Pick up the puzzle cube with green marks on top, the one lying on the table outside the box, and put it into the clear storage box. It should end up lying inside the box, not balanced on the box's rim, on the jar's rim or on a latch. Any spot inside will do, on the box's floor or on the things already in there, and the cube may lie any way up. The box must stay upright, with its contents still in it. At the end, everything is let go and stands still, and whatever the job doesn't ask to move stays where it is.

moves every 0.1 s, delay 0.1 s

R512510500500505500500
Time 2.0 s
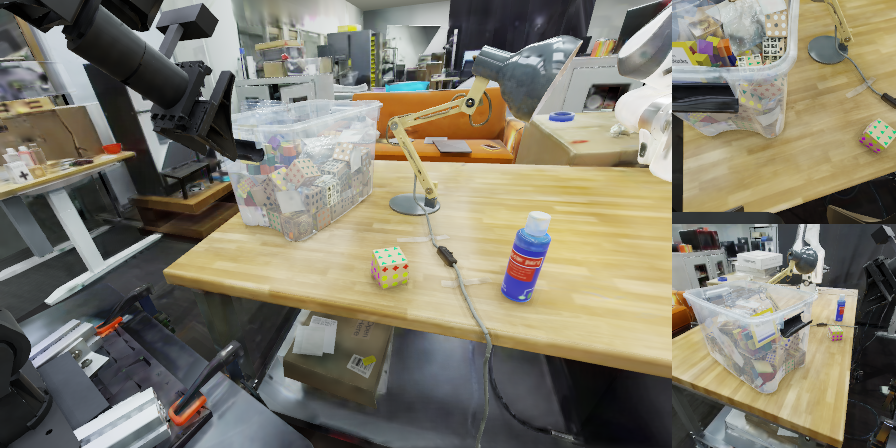C529 R449530365540566563583502444073

R524519500500510500500
R525527498498511501500
R527544493494514504500
R529553492493516505500
R533554492493518505500
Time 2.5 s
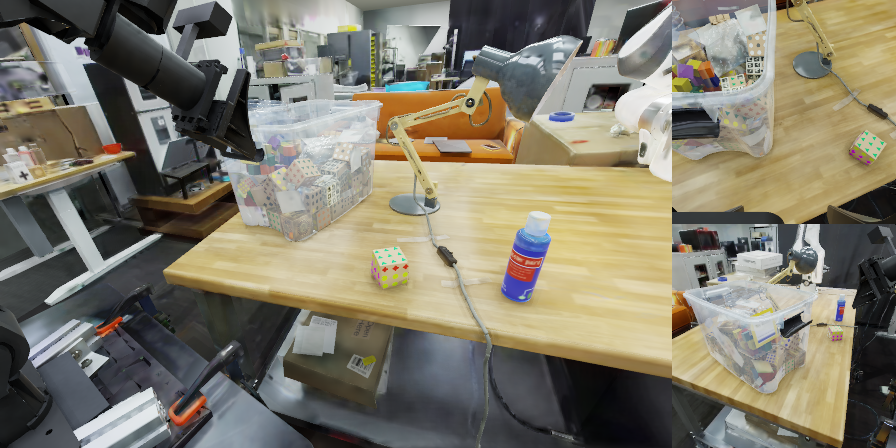C529 R458531367549560563577502437073

R523545491493514505500
R523545490493514505500
R526545491495516504500
R531551490495518504500
R520548488493514506500
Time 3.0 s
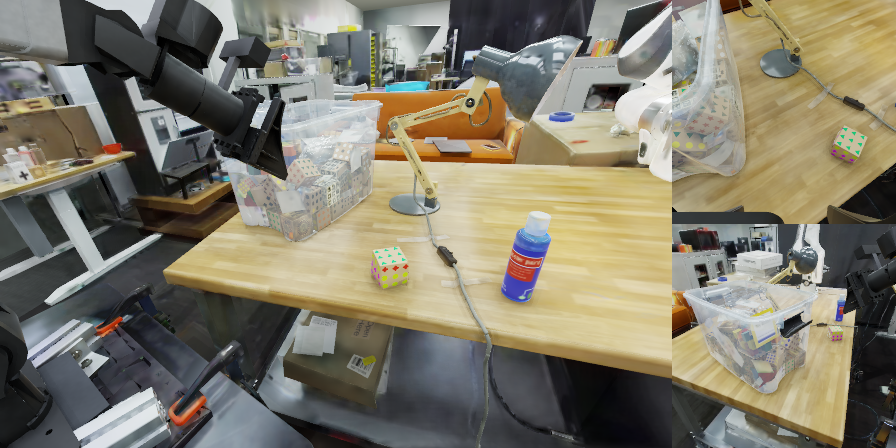C529 R471540368560560553565502424073

R520547487493515506500
R524545489495516504500
R530549489495518504500
R521545487494515505500
R521545487494515505500
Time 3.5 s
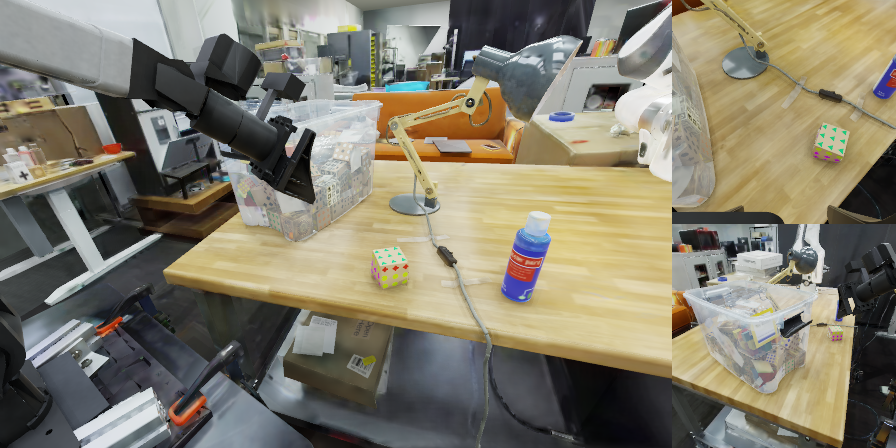C529 R482551367567562541550502414073

R525541490496515504500
R531545491496517504500
R524535492496514503500
R526529494498514501500
R528526496499513500500
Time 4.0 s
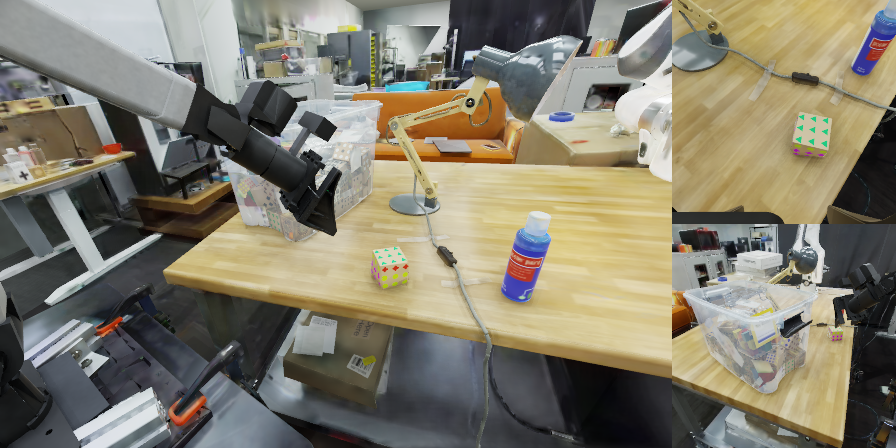C529 R491565365570566527536500407073

R530529496499514500500
R525532493497512502500
R515525493497509502500
R513520495498507501500
R513517496499507501500
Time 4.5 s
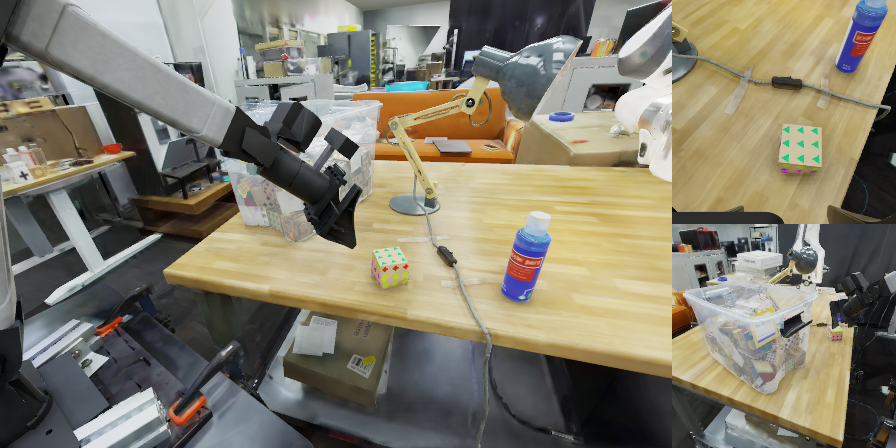C529 R500572365574565518524500403073

R514519496499506501500
R512521494498506502500
R509521494498505502500
R508519495498505502500
R508518496498504502500
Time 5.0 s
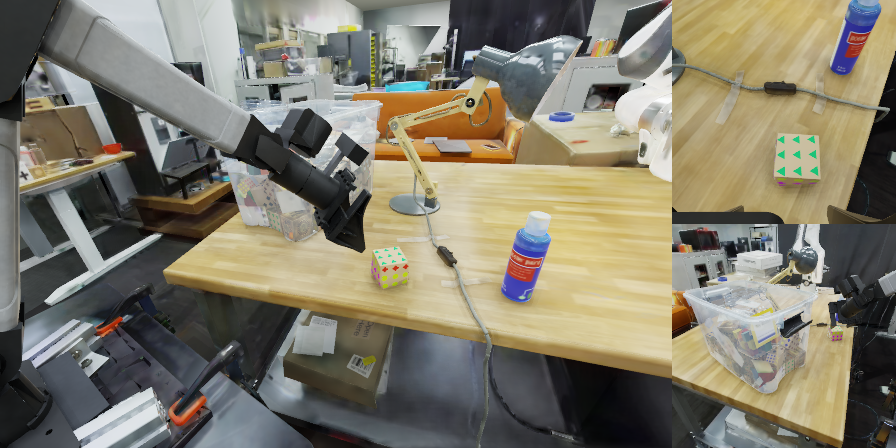C529 R504574365575565515519500402073

R509518496498504502500
R507518495498504502500
R505517494498504502500
R503515495498503502500
R502513495498503502500
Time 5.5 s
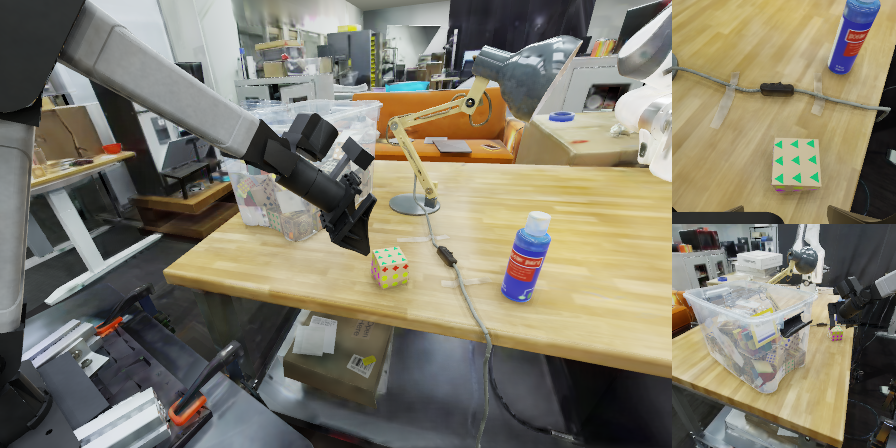C529 R507576365575565513517500401073

R502513495498502502500
R501514495497502502500
R501514494497502502500
R500513495498502502500
R500508496
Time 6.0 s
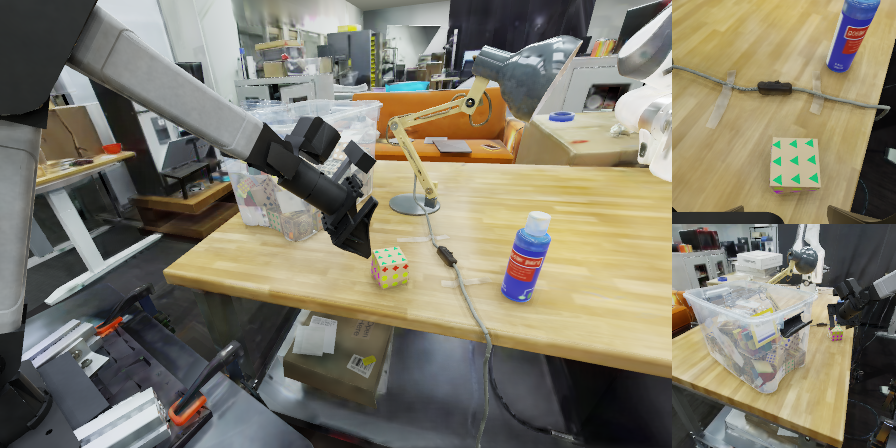C529 R507578365575565512516499401073

R500503498
hold
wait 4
R508508498
R517514497
R516512498
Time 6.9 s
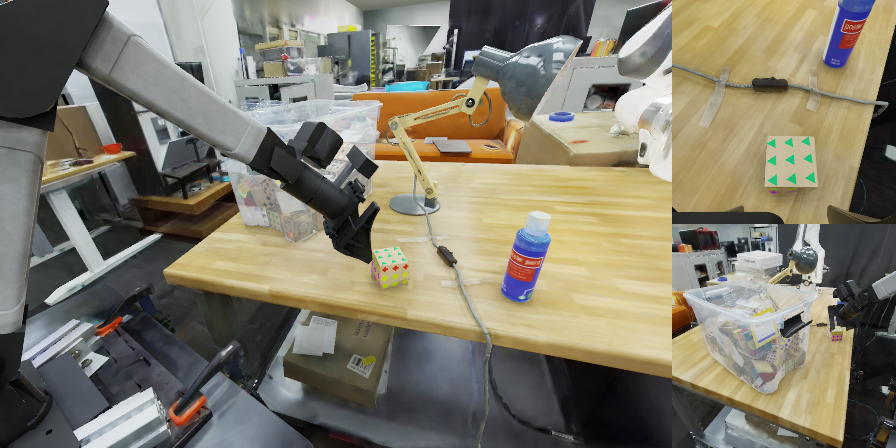C529 R509580364574566510514499401073

R516511500
R515506506500497499500
R515505509501496499500
R512506507500496499500
R510506506501496500500
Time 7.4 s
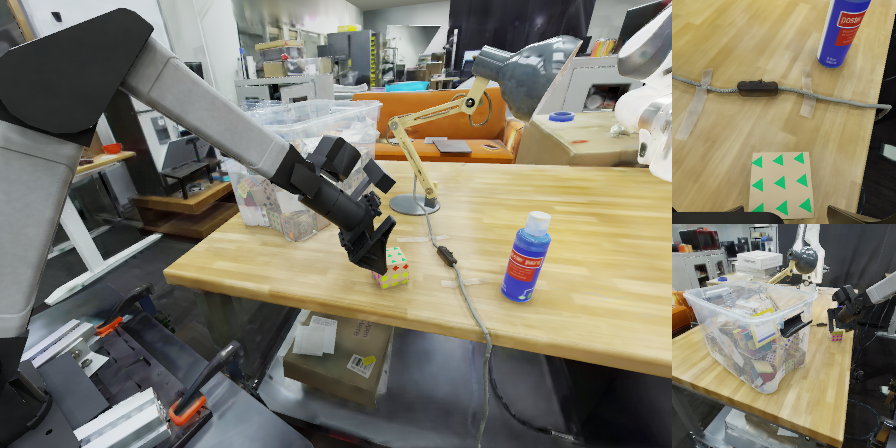C529 R515586363575566507511498401073

R509505505501496500500
R508503506501496500500
R508502506501496500500
R507503507501496499500
R506502506500496499500
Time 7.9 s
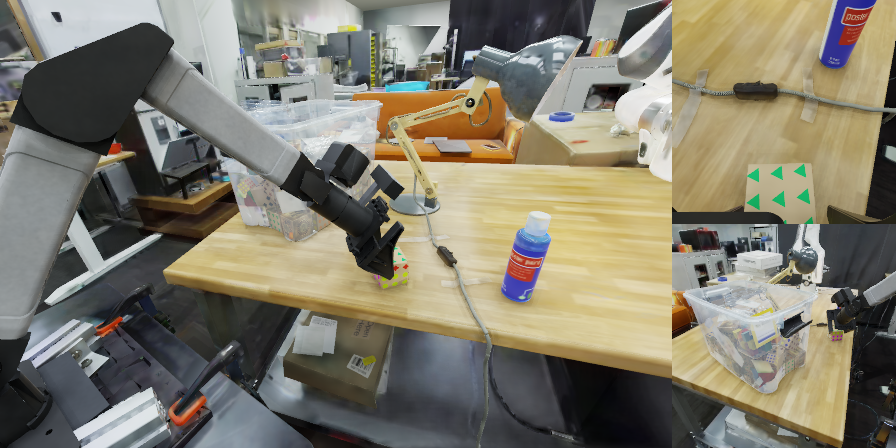C529 R518589363575566507511498401073

R504502505500496500500
R504501505500497500500
R503499504501497500469
R502499504500497500469
R501499503500497500483
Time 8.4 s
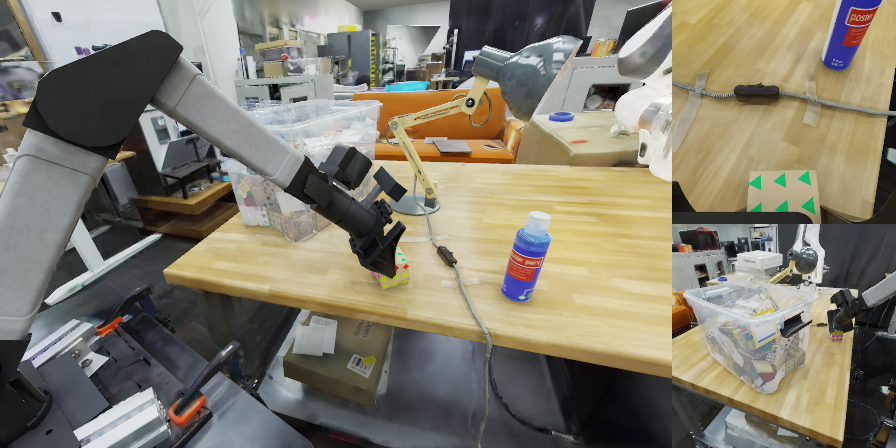C529 R519590364575566508512499401056

R501499503500497500490
R501499503500497500490
R501499503500497500490
R501499503
R500499502
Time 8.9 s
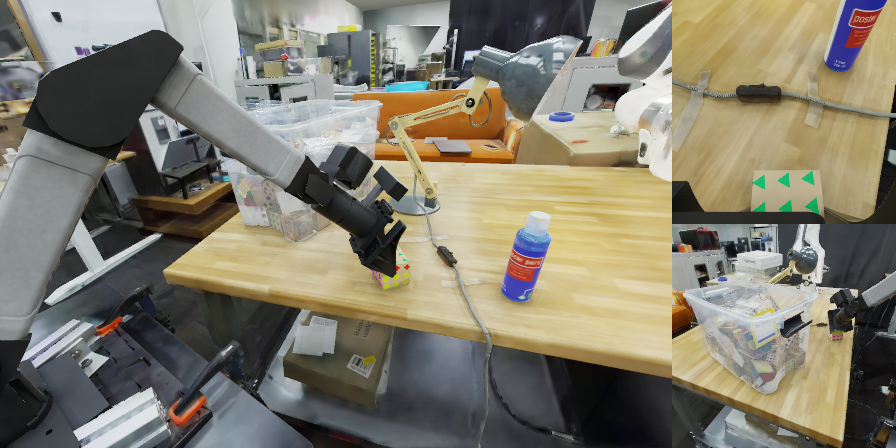C529 R520590364575566509513498401053

hold
hold
hold
hold
hold
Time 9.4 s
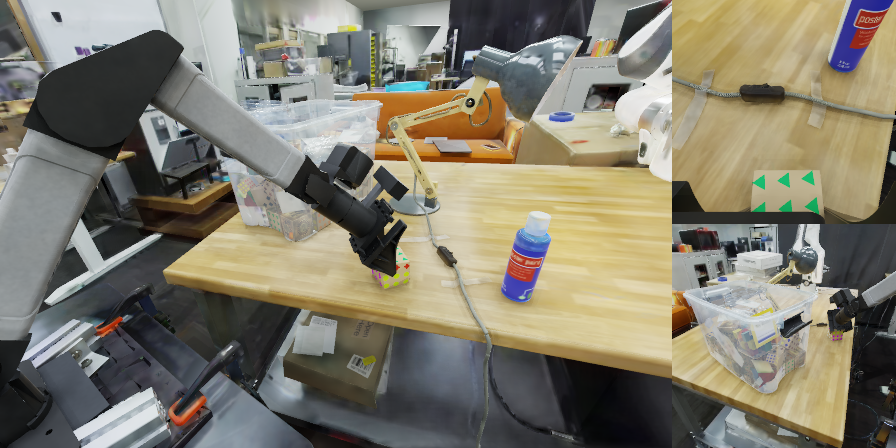C529 R520590364574566510515499401053

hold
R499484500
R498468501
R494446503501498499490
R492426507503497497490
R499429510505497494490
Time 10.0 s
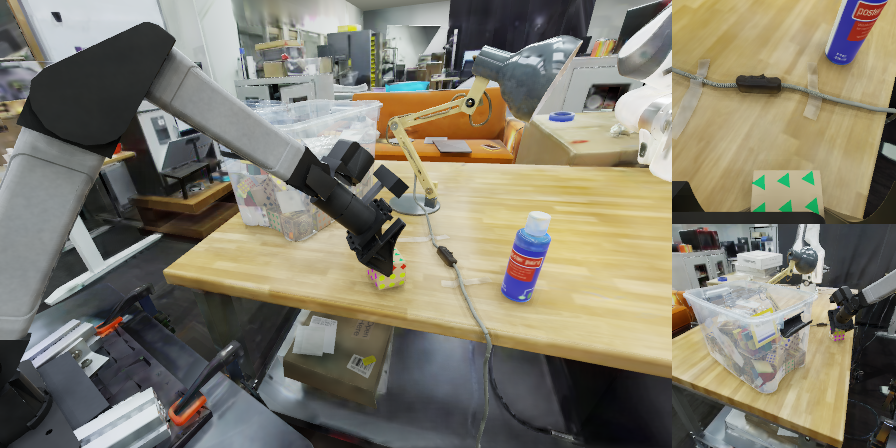C529 R517587362570571507515495401053

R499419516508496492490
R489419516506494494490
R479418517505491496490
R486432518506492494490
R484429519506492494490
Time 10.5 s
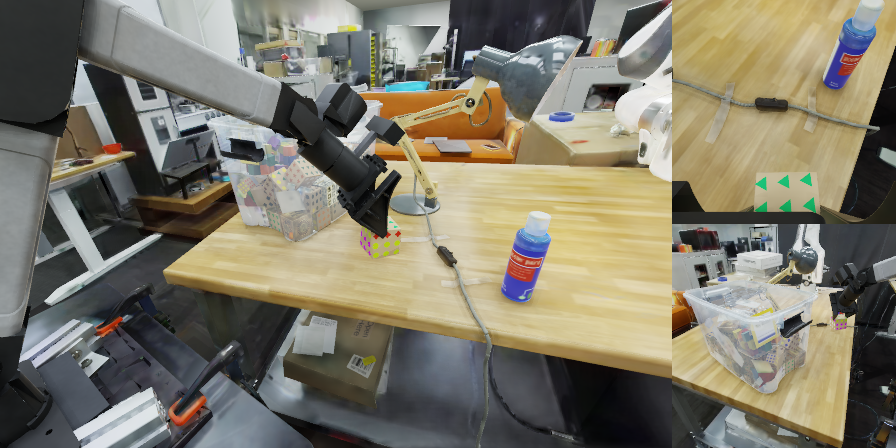C529 R514565365571570513520498402045

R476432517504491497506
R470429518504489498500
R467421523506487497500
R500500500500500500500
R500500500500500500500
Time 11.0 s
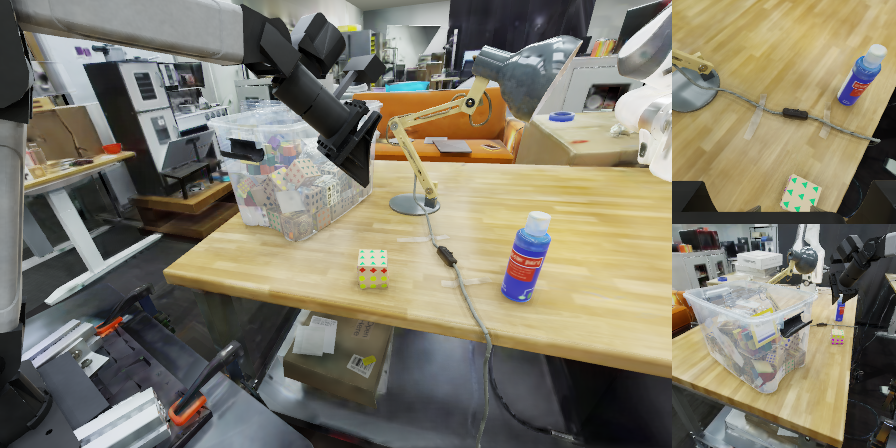C529 R507544371570568523530501405043

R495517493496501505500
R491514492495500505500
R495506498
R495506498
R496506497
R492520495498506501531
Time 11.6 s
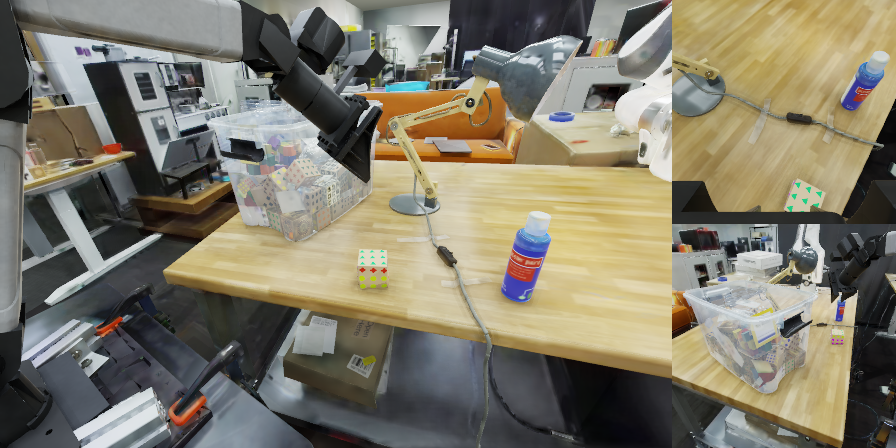C529 R508545371569569523530501405043

R488534492498512501531
R487534489497513501518
R485531490499516499500
R486528492500519497500
R485528489500520497500
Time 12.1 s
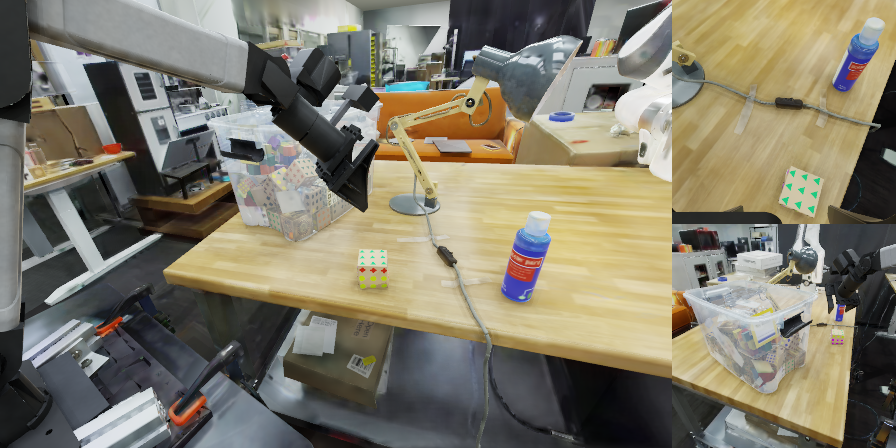C529 R505558369570570513520498402074

R486529489500520497500
R489530489500520496500
R490531489500519497500
R491530491499516498500
R493529492499513498500
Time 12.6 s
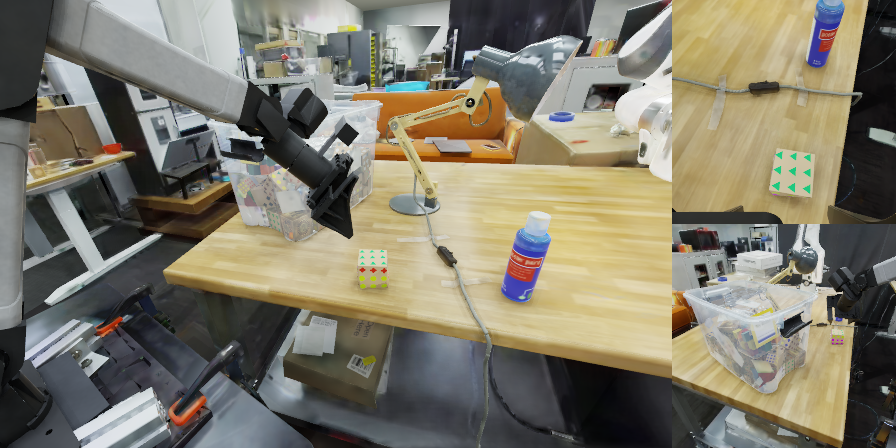C529 R500569366573568498500497400074

R495524494499510498500
R496520494499507499500
R496518495499505499500
R495516496499504499500
R495516496498504500500
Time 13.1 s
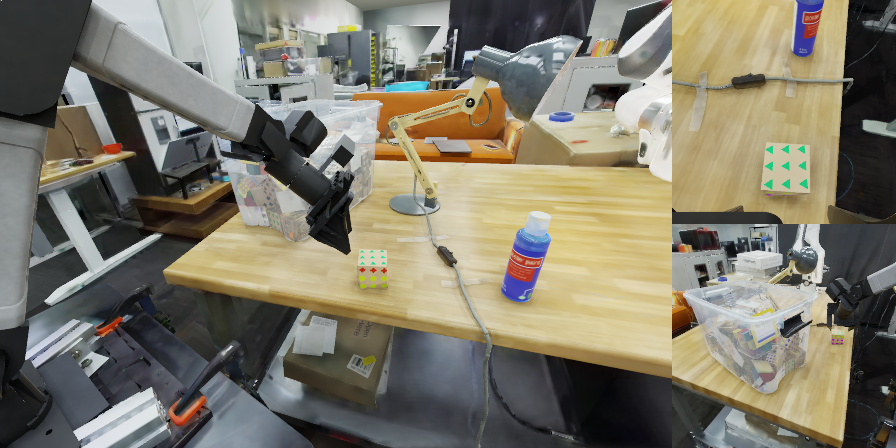C529 R500576365574567492491498400074

R494517496498504500500
R495517496498504500500
R494514497499503500500
R494511497
R494508497
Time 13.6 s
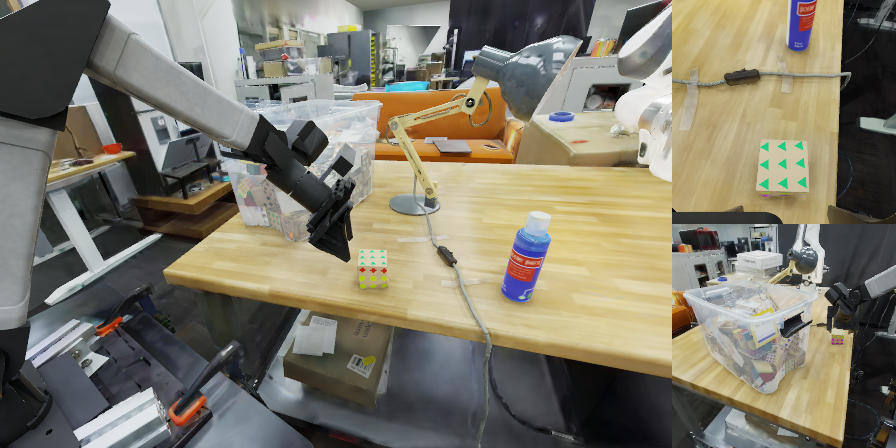C529 R500579364574567490489497401074

R495507498
R495507498
R495506498
R495506498
R497504499
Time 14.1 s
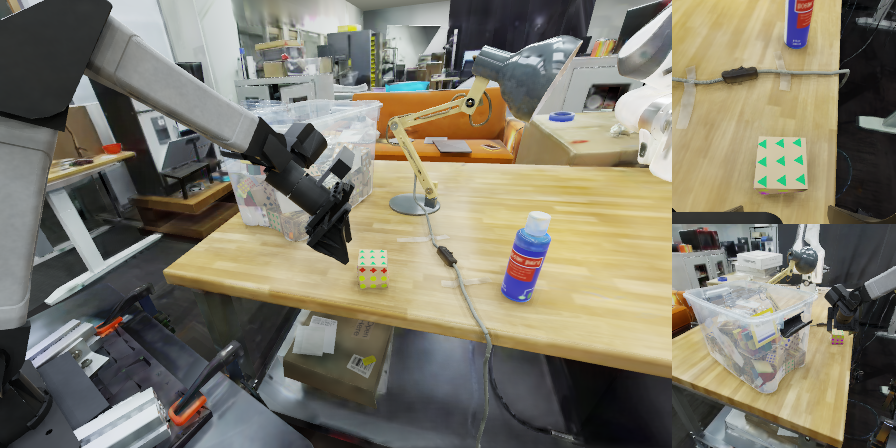C529 R499580364574567489488497401074

R499502499
hold
hold
hold
R510504500500500499500
R520508500501500498500
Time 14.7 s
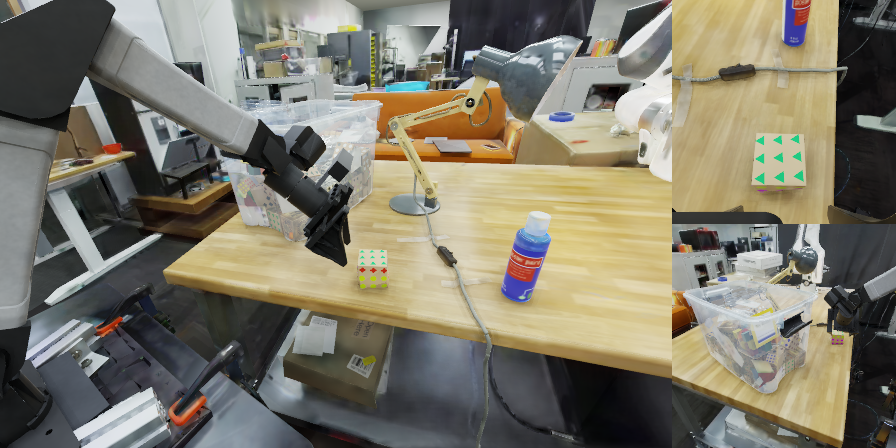C529 R499581364574566488487497401074

R518508499
R519507496
R522503498
R523501500
R522500502
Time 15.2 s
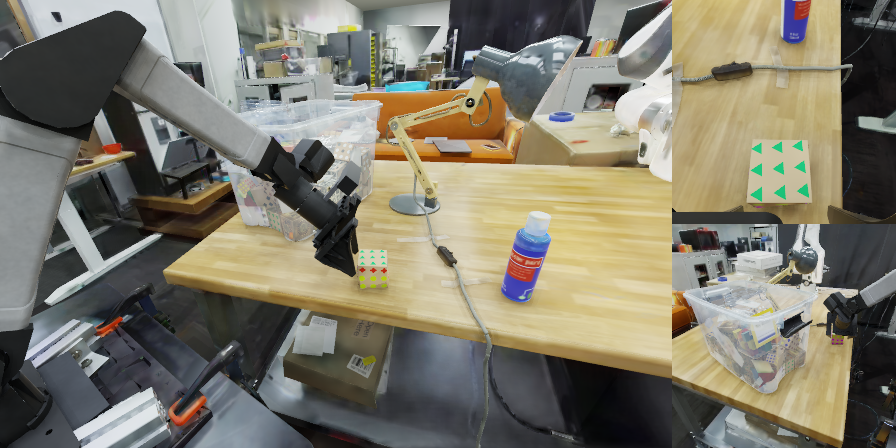C529 R503587363574566487486496401074

R520497504502498499500
R519495505503498499500
R517494505503498499500
R517494505503498499500
R517495505503498499500
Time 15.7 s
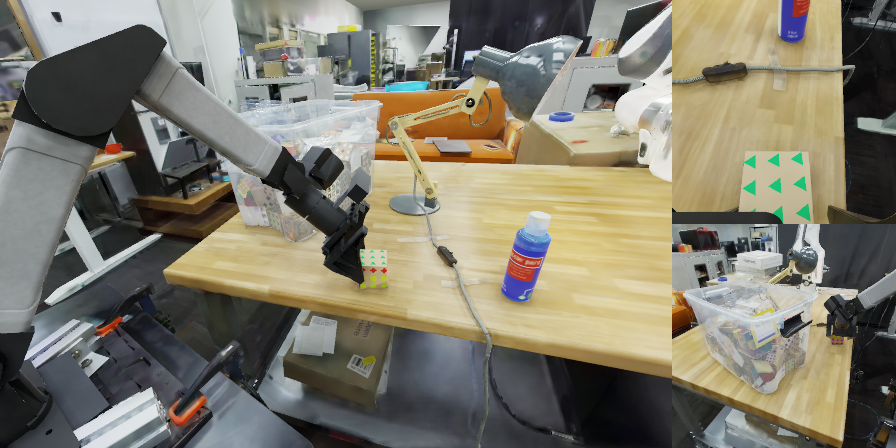C529 R507590362574566486485495401074

R516494505502498499500
R515493504502498499500
R514492505503498499500
R513491505503498499462
R513491505503498499462
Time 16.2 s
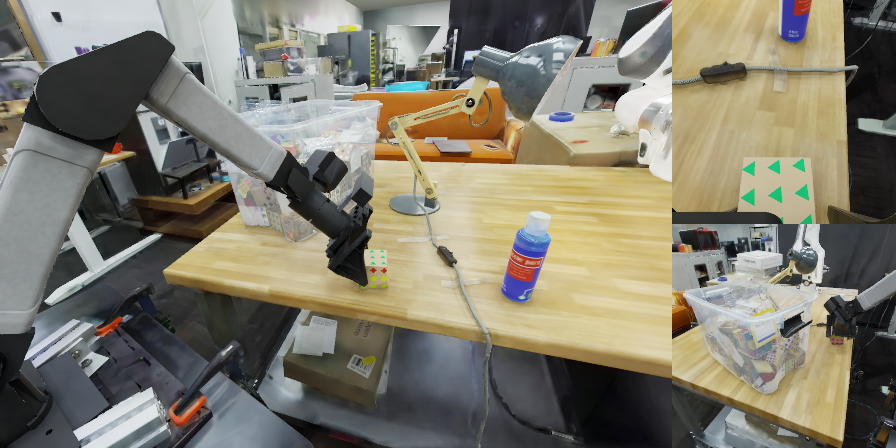C529 R508592362574566486485496401059

R512491505502498499477
R512491504502498499482
R512491504502498499483
R509492503502499499483
R506493503
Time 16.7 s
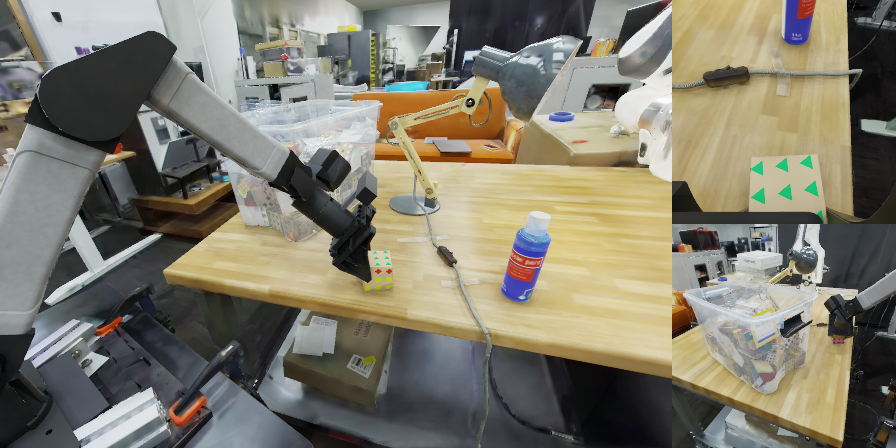C529 R511591362574566488486497401054

R503495503
R501497502
R501498501
R501498501
R500498501
hold
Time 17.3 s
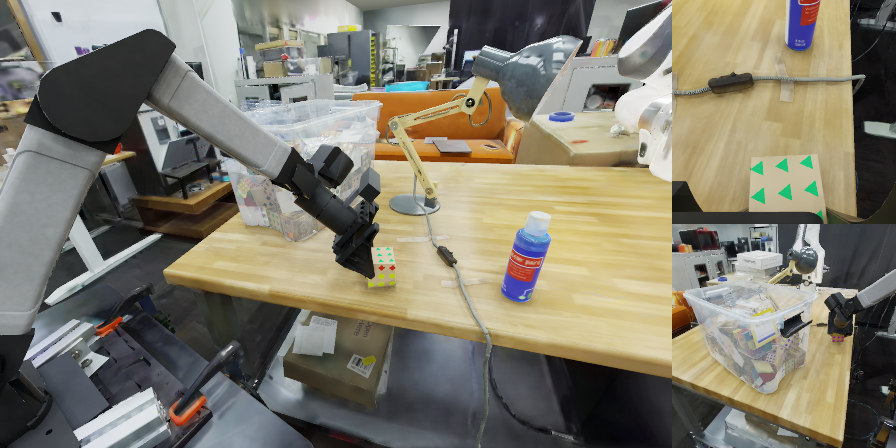C529 R511590363575566489487498401054

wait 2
R499483501
R498467501500499500490
R496445505501497499490
R495424510504495496490
R500430512506495494490
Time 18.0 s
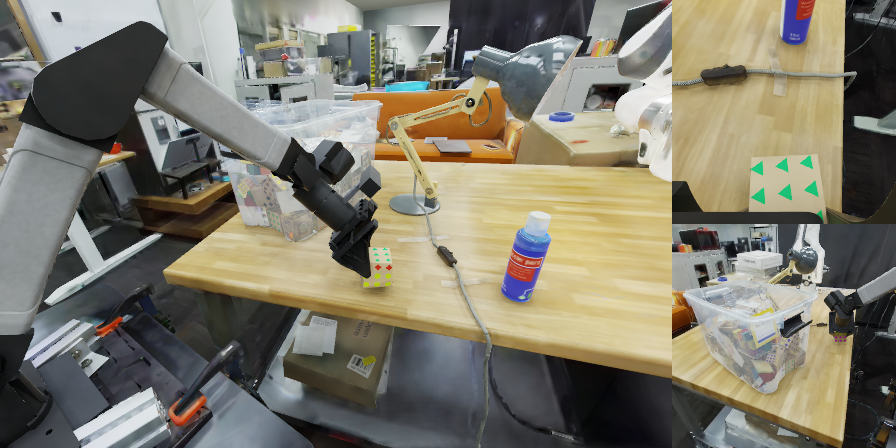C529 R509586361571569486488492401054

R496426517507493493490
R487430516505490496490
R478428517503487499490
R477421521505486498490
R476416524506484496490
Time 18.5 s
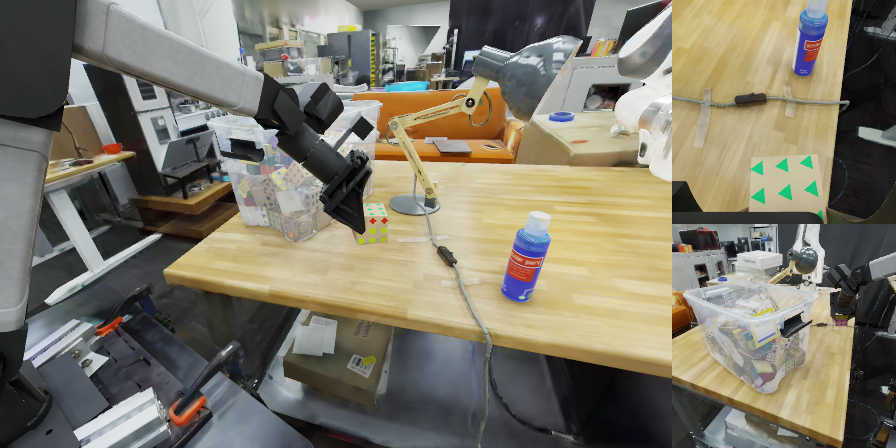C529 R505560366573569495498495400054

R473416524507483496490
R469422524506481498490
R466426524505480499490
R463430525505478500490
R459431527506476500490
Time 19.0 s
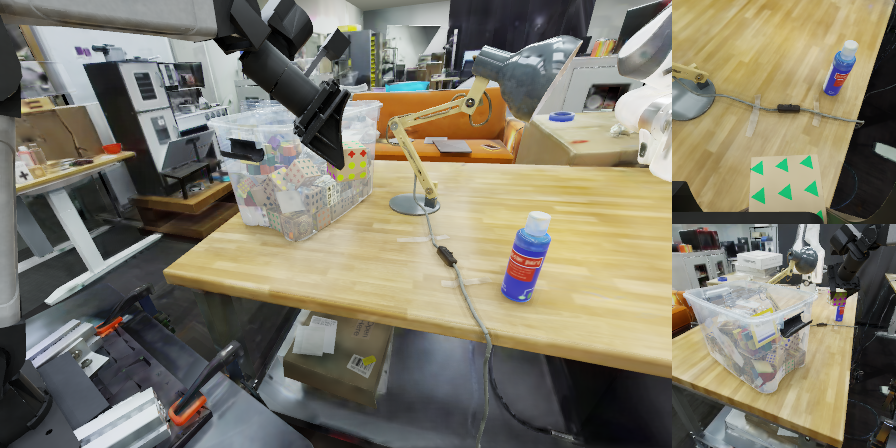C529 R495534374571569513520499402054

R456436528506475500490
R453441528506474501490
R457456525504476502490
R465472523503479502490
R473490520500483503490
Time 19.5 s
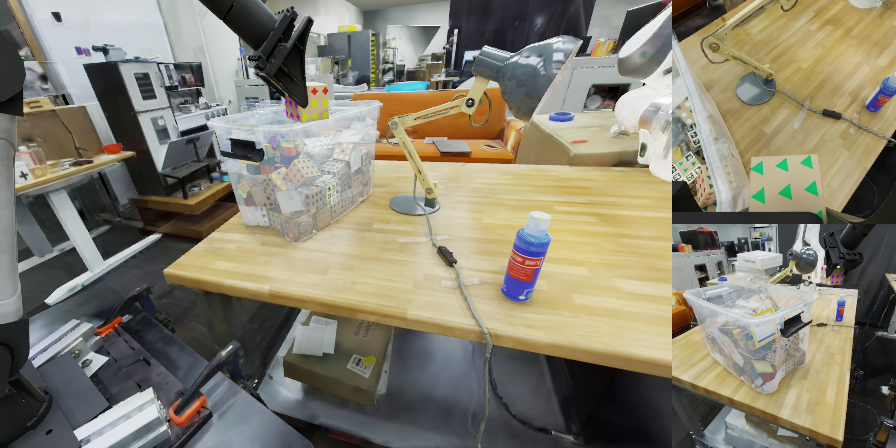C529 R480511384563567538547506412054

R477501517498485504490
R483505513498489504490
R485503511499491503490
R486501509499492502490
R485501509499492502490
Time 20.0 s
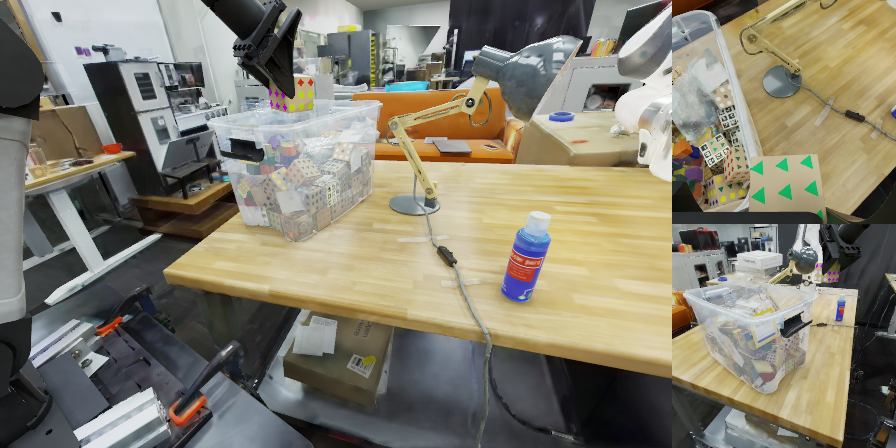C529 R475510388556570544556507418054

R485502509499492502490
R486503509499492502490
R486504509499493502490
R487504508498493502490
R489504506498495502490
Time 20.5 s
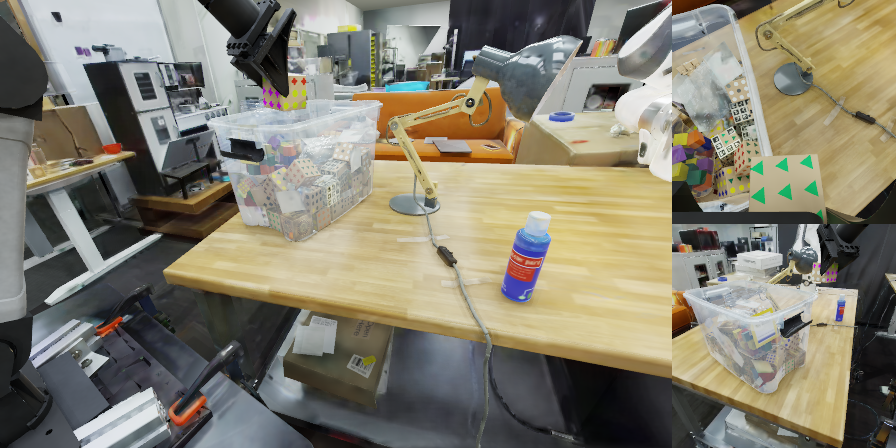C529 R472510390553571547561507421054

R492503505499496501490
R494503504499497501490
R494503503
R494503503
R494503503
R495503503
R497503501
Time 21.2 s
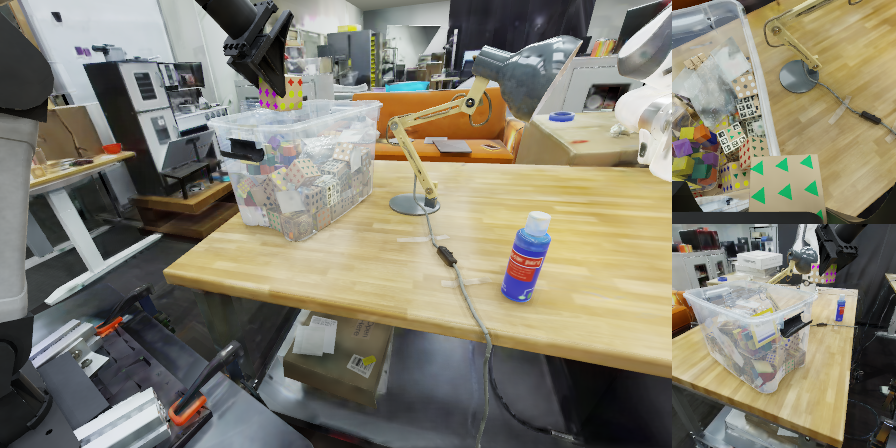C529 R470510391551571548564507423054

R499502501
hold
hold
hold
hold
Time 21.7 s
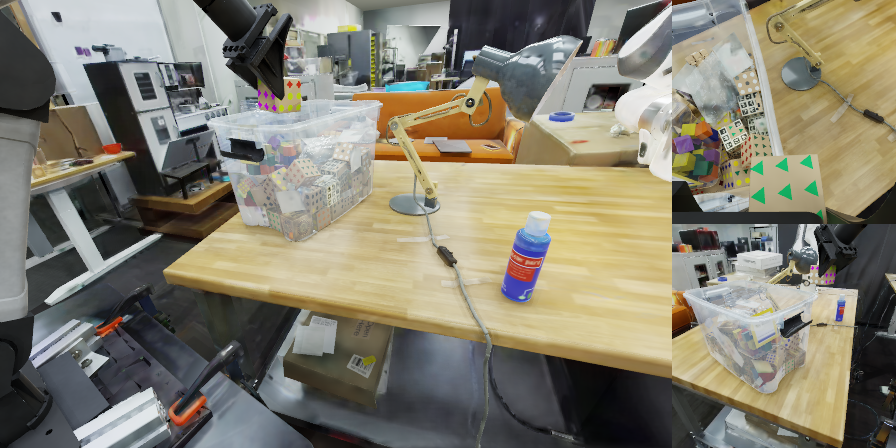C529 R469511391550572548564507424054

hold
R498499514503495498490
R496498529506490495490
R495500541508486494490
R492509542505484495490
R494516532501487498490
R496521532501488499490
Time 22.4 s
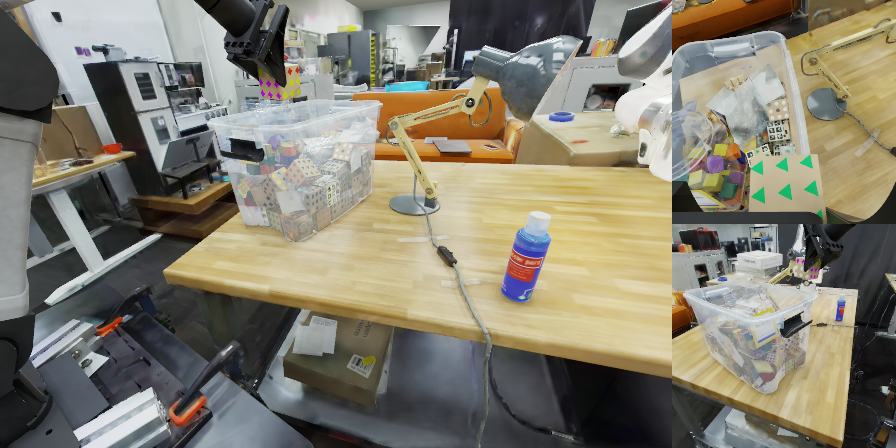C529 R468507404548561563575510434054

R498521536502488498490
R498519536503489498490
R498528534500490501490
R500533533499492502490
R503531532500494502490
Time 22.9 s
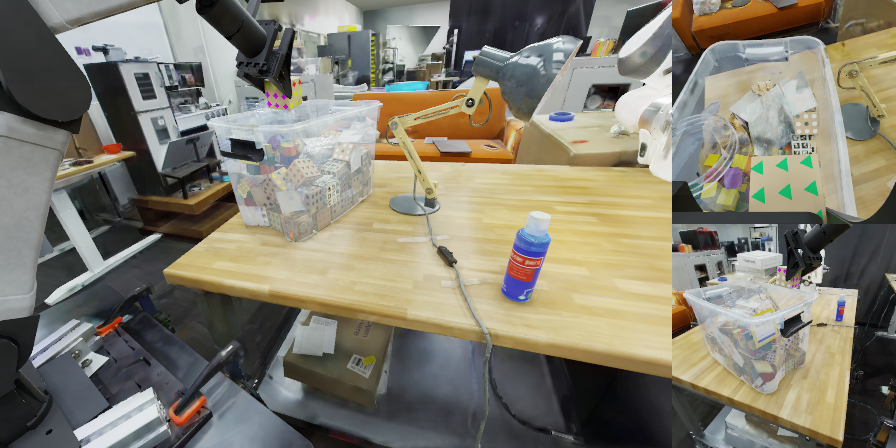C529 R468515419540557572583510446054

R503530526500497503490
R503529522499498504490
R503523516499499504490
R501525511498500505490
R500527507497501506490
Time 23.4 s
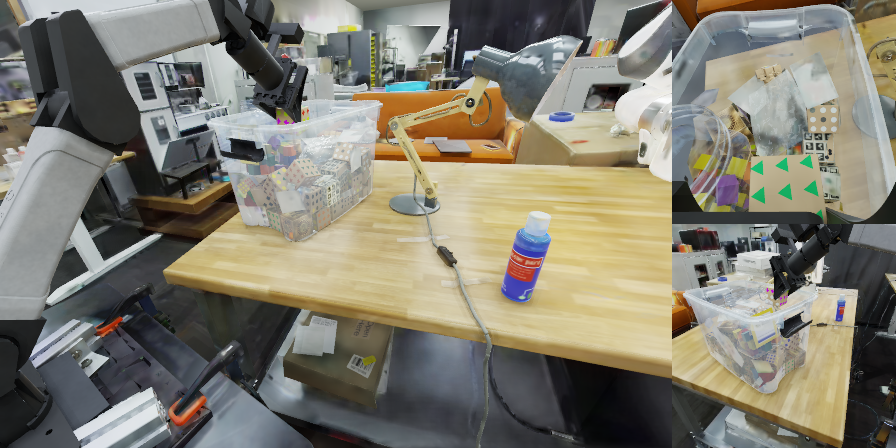C529 R470529428534562571585512449054

R500524505497501506490
R499522504497501506490
R499518503498501505490
R499513502499501504490
R499510501499502504490
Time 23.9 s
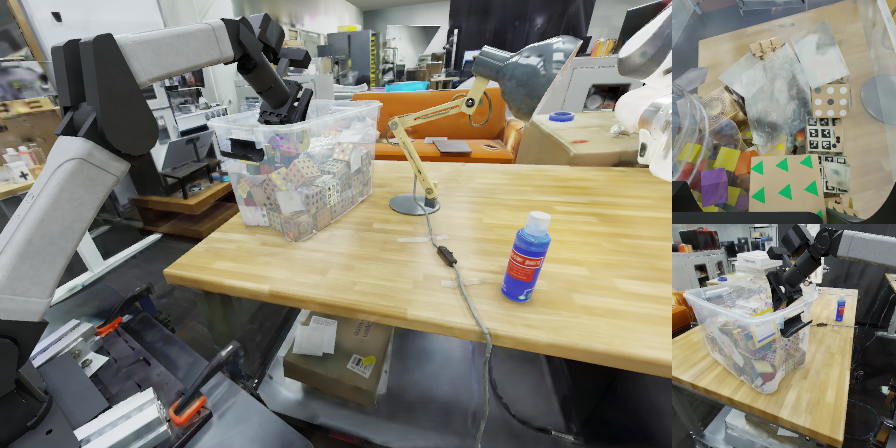C529 R469539429530568567585513449054

R499509500499502504490
R500511500499502504490
R500511500499501504490
R500511500499501504490
R500513499498501504490
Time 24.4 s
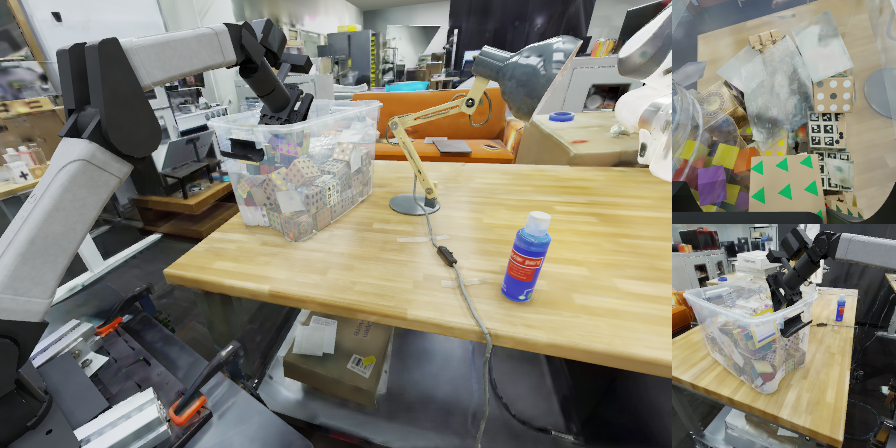C529 R469542430528569566585514449054

R501512499498502503490
R501508499499502503490
R502503500
R502501499
R502501500
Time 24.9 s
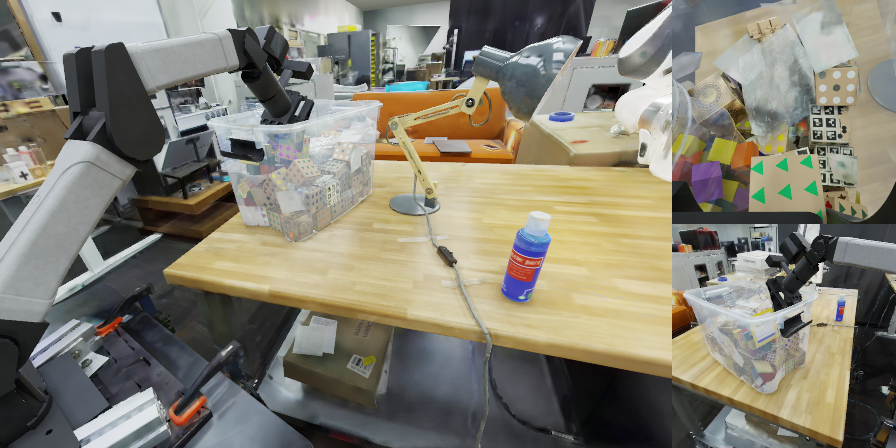C529 R468544429527571565585515449054

R502501500
R502501500
R502501500
R502501500
R502501500
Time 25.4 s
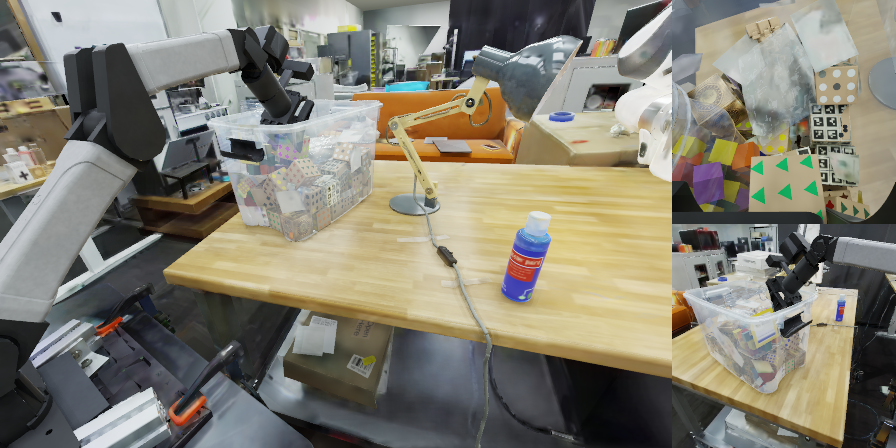C529 R468545429526572565584516448054

hold
hold
hold
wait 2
R501499500500500499514
R501499500500500499509
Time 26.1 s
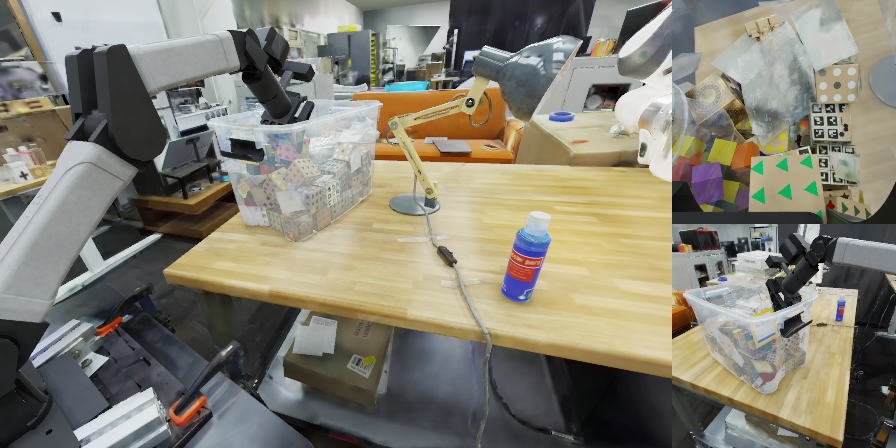C529 R468545430526572565584517448054

R501499500500500499508
hold
hold
hold
hold
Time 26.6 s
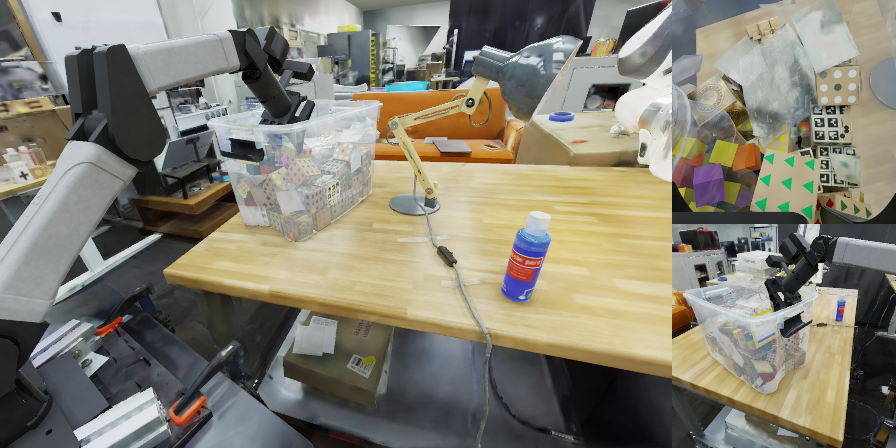C529 R468545430526571565584517448061

hold
R501489498502502498500
R501477498504504496500
R498459492505504494500
R495441484506503492500
R487424476508499490500
R487432481508498492500
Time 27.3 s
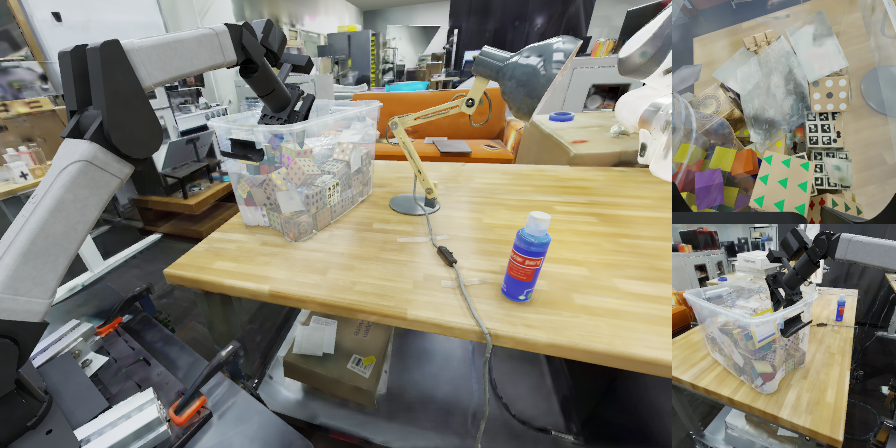C529 R469539429531568566583515446061

R481432476507494491500
R478450474503492493513
R474463470499490495513
R478476477499492496505
R483484487500493498500
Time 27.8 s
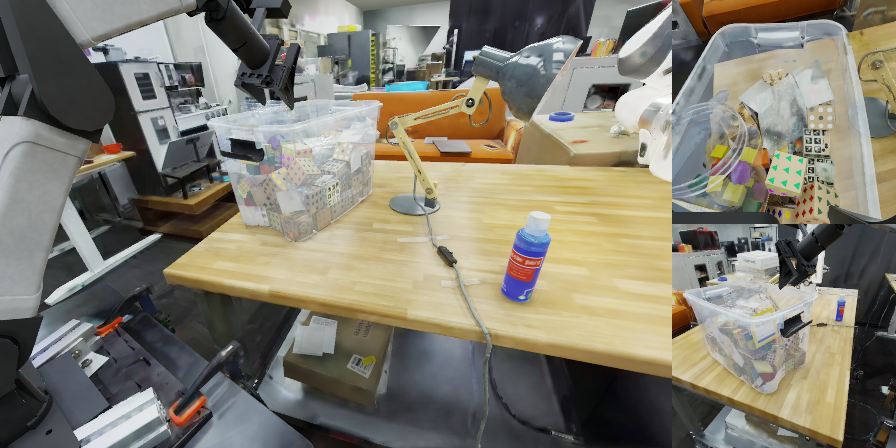C529 R465517420534560572586511451075

R487492493500495499500
R488496496499496500500
R489496496499496500500
R489495496500496500500
R490494497500497500500
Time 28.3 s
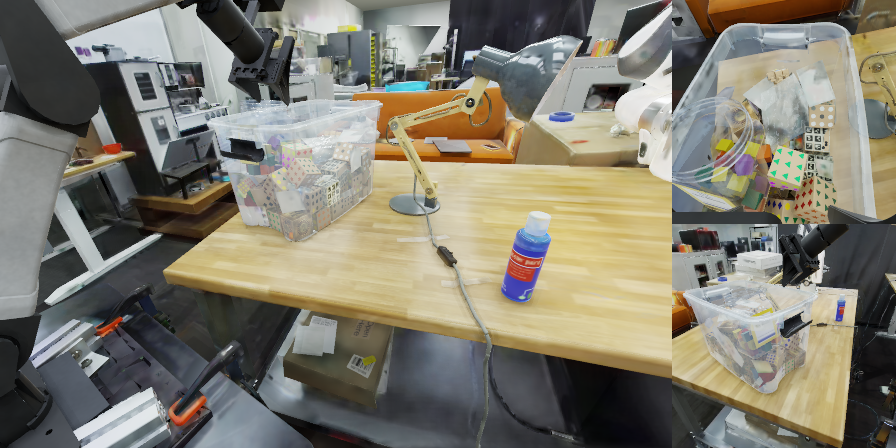C529 R464516419532560573588509453074

R493493497
R496493498
R499493499
R500493499
R501493499
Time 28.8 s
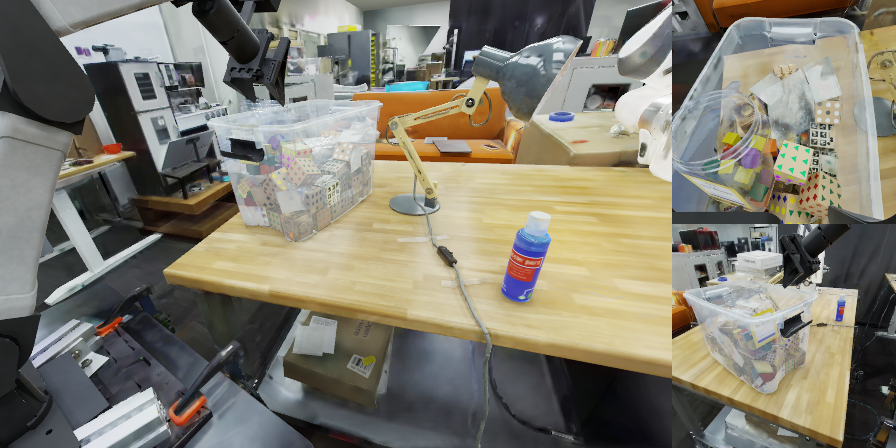C529 R461516418530561573589509455074

R501495500
R501497500
hold
hold
hold
